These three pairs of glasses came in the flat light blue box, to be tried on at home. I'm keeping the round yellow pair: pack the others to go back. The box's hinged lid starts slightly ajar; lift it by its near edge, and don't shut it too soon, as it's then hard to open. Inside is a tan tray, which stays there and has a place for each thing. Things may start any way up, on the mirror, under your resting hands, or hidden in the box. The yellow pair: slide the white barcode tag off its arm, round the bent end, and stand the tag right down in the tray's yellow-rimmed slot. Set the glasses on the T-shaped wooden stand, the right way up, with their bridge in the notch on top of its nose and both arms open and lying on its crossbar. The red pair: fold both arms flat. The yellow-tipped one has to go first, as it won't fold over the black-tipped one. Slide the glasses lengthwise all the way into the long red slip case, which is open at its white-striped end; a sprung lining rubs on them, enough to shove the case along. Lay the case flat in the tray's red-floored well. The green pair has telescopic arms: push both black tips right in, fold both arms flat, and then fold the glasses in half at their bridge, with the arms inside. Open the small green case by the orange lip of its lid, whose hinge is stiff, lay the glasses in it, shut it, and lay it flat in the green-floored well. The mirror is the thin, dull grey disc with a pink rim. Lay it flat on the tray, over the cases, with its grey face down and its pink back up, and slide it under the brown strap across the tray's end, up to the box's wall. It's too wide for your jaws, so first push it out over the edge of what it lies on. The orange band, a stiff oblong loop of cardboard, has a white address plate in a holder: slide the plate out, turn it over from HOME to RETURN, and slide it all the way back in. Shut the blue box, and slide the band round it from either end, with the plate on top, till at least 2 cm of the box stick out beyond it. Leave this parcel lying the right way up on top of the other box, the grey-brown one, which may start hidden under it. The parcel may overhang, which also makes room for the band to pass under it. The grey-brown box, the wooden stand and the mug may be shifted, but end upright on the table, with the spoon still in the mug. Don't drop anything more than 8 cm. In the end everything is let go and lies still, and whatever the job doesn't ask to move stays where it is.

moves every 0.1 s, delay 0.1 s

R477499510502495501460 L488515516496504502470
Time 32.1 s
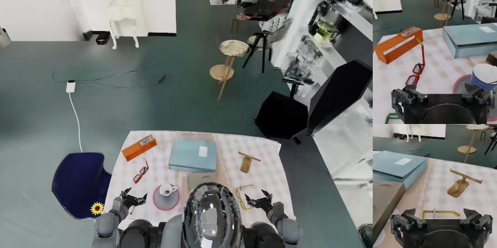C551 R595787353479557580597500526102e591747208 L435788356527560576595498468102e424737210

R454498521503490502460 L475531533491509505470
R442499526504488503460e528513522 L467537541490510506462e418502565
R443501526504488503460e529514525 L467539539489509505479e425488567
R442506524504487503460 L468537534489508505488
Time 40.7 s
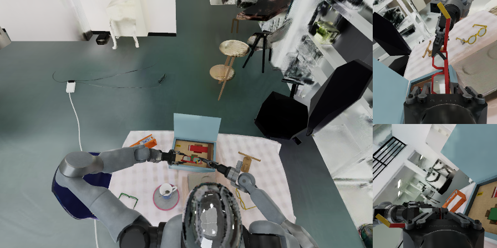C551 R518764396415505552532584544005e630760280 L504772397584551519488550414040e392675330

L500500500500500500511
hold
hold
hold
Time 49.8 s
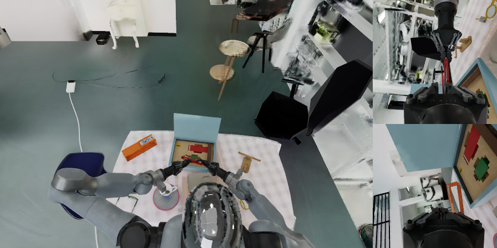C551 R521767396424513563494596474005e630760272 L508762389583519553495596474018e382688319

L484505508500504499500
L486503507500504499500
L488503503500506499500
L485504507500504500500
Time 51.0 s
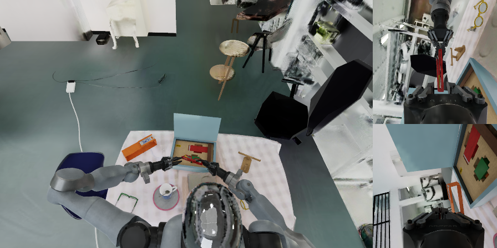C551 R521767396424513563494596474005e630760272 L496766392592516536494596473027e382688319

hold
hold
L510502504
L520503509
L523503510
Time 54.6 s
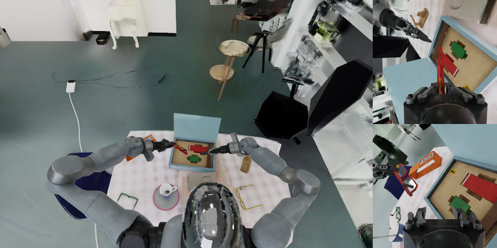C551 R525782412417554509550567555058e633716333 L485765418568559544446581477014e388671322

R498517528514482484500e461472540
R498517529515482483500e458469538
R501520529516482481500
R500520527515481483500
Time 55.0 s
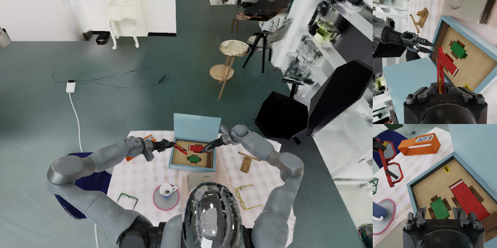C551 R525791421431573501544540580058e617707348 L485765418568559544446581476014e388671322

R499522527514481483500
R499523528515482483500
R498521525514484485500
R499520521512485486500
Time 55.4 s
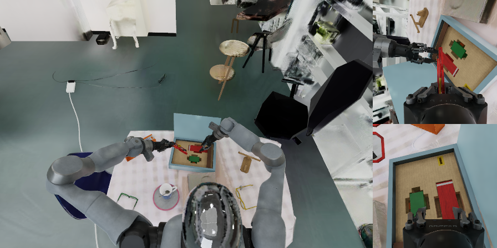C551 R525801431451587501525513596058e600703358 L485765418568558544446581476014e388671322

R500513515508490490500
R499507510505494494500
R502503506502497497500
R501501502
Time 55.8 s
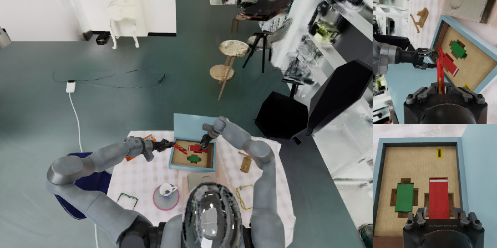C551 R525806436462592504513501599058e590702361 L485765418568559544446581476014e388671322

R501501502
hold
hold
hold
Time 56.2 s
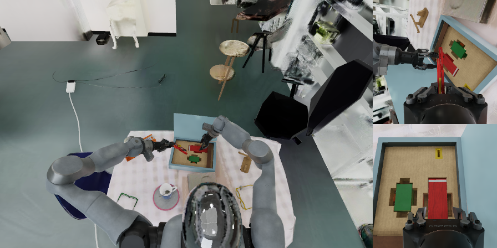C551 R525806437462593504513500599058e589702361 L485765418568559544446581476014e388671322

hold
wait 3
R495511499
R490522499500500501500
R489524498
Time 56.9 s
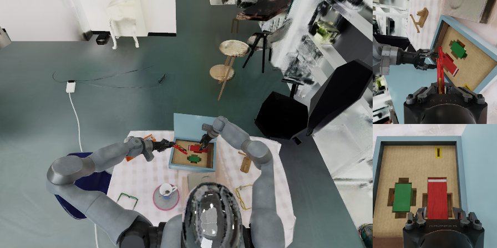C551 R525808437463593505513500599058e589703362 L485765418568559544446581476014e388671322

R493519500
R496510502
R498506501e500510499
R500502502501500500460e502507499
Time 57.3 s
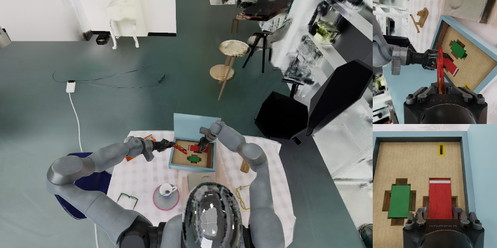C551 R522816437462593504512500599058e584709362 L485765418568559544446581476014e388671322

R498499501500501502460
R500499501500500501460
R499499500500500500460
R500499500500500500460
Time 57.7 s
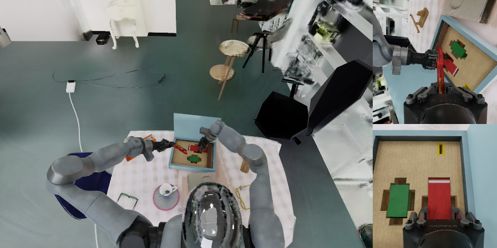C551 R521816437462592504512500599048e585710361 L485765418568559544446581476014e388671322

R498492500
R498484500
R498472501
R498464500
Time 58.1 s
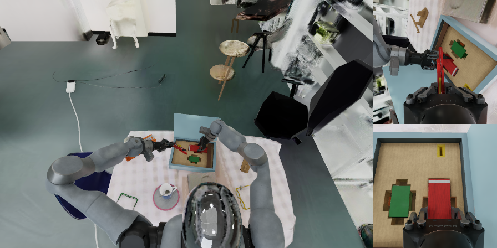C551 R521813437462593504512500599048e587708361 L485765418568559544446581476014e388671322

R501462484496502507490
R504466467492503512490e549494487
R511473454489503515490e559504480
R506474447487503518490
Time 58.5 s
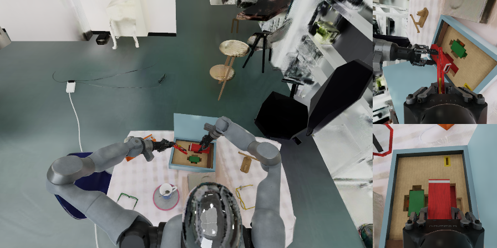C551 R523799428453588499514509599048e600703358 L485765418568559544446581476014e388671322

R507477446487503518490
R507478449488503517490
R503480459491502513490
R499483469493502510490
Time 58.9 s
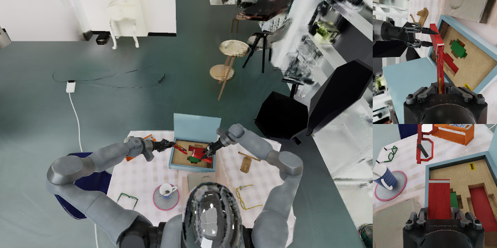C551 R525790407433573488514529594048e619706348 L485765418568559544446581476014e388671322

R489485485496501506490
R484489497498500503490
R483490502
R489493503
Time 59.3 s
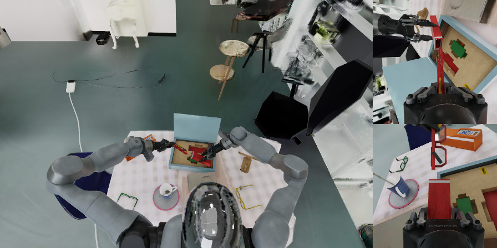C551 R521786401427567484513536593048e623707345 L485765418568559544446581476014e388671322

R495495503
R497496503
R499496503
R499496502
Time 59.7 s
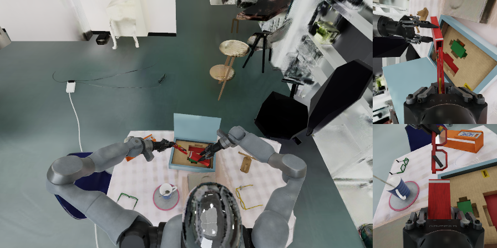C551 R520785402427567484512536593048e622707345 L485765418568559544446581476014e388671322

R499496502
R499496502
R499496502
R499496502
R499496502
R499497501
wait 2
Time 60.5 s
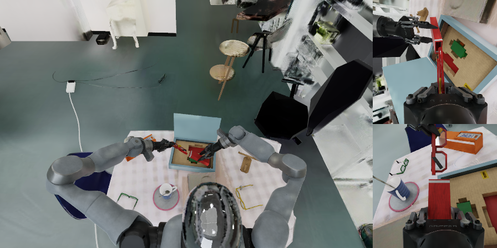C551 R519784402427566484513536593048e622707346 L485765418568559544446581476014e387671322

hold
L504503497500498497490
L507507495499496493490
L510510492498498493490
L509509494499499495490
L508507496500499496490
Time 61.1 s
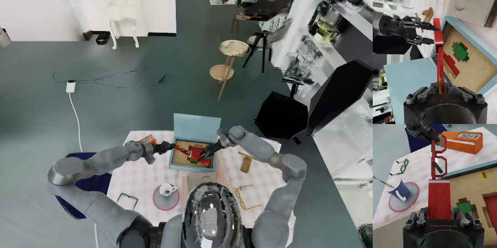C551 R519784402427566484513536593048e622707345 L487768417570554546453584474014e387674322

L506509494499499496490
L503506496
L505504497
L507504497
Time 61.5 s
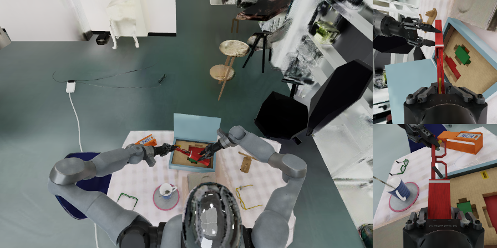C551 R519784402427566484513536593048e622707345 L488770416572551547457586473014e387676323

L507504496500500499490
L506504496
L507504496
L508503497
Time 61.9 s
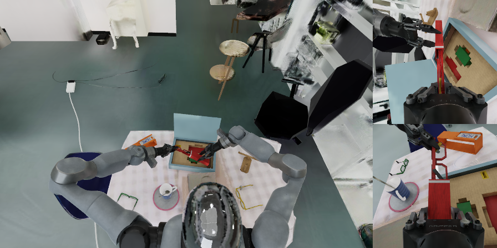C551 R519784402427566485513536593048e622707345 L490771415572550548458586473014e387676323

L509503496
L507503496
R498499499 L506502495
R498499499 L506502495
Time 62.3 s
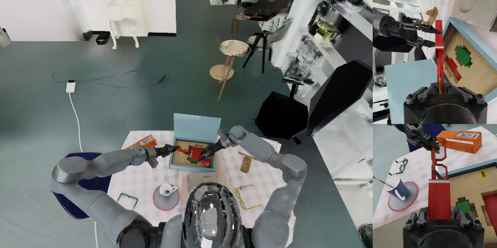C551 R520785403427567485513535593048e622707345 L491771416571550549458586473014e388676324

R498499499 L506502495
R498499499 L506502495
R498499499 L506502495
R498499499 L506502495
R498499499 L505501495
R498498499 L505501495
R498498499 L505501495
R498499499 L505501495
R498499499 L505501495
R498498499 L505501495
R498498499 L505501496
R498499499 L501499496
R498499499 L497498497498502500490
L499499498
R503502502 L501502501
R504502502 L504504500
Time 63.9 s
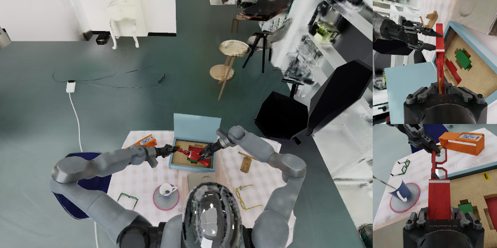C551 R518784402426566484512536593048e622707346 L492771414572551546457586472014e388676324

R504502502 L506504499
R503501501 L505503499
R502501501 L505503499
R502501501 L505504499
